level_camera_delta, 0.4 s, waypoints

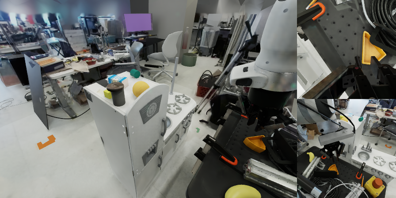R 343 287 272, 30 95 9, 23 2 -97, 25. Camera 367, 0 57 82, 100 0 0

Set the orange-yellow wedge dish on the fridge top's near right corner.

R518565496498507500499
